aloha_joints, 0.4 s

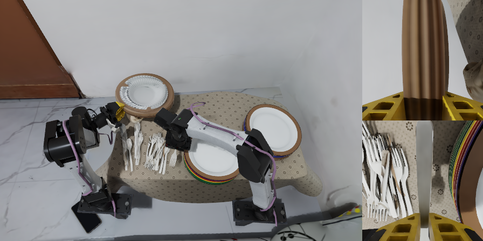R joints 58 115 97 -64 1 66, 223 38 107, 8 9 -99, -14 -99 -10, 7. L joints 20 104 30 63 66 99, 381 288 138, 69 -72 -8, -7 4 -100, 29. Camera -159 19 965, 51 1 -86, 5 -100 2
[0.344, 1.819, 0.529, 1.094, 1.145, 1.731, 0.31, 1.009, 2.015, 1.685, -1.120, 0.020, 1.152, 0.08]

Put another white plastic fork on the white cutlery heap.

[0.344, 1.819, 0.529, 1.094, 1.145, 1.731, 0.00, 1.079, 2.173, 1.900, -1.098, 0.046, 1.337, 0.01]
